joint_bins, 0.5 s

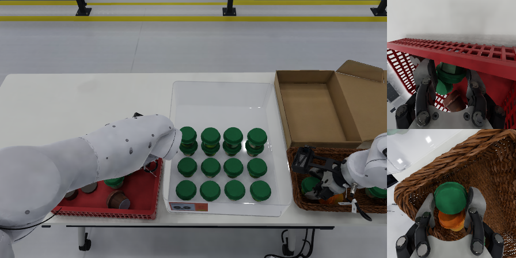R joints -10 -33 -10 -79 -23 -31 41, 467 -299 46, 16 30 -94, 87 -49 0, 59. L joints 0 -83 40 -51 -13 40 -59, 542 231 43, 21 47 -86, -12 -86 -50, 55. Camera 153 18 773, 57 2 -82, 1 -100 -2

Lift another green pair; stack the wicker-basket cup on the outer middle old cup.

142 141 132 109 141 128 150 109 108 139 123 100 122 140 122 100
